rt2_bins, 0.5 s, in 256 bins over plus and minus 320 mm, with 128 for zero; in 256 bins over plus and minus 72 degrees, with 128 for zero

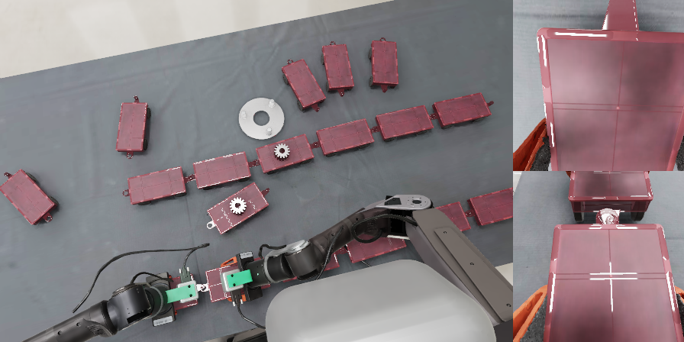R 209 152 48, 1 77 -64, 100 -2 -1, 75. L 215 306 39, 0 -8 -100, -100 2 0, 75. Camera 214 82 923, 28 -8 -96, -26 -97 0

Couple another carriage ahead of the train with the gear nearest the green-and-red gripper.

0 127 129 128 126 128 128 96 128 128 128 128 128 128 98
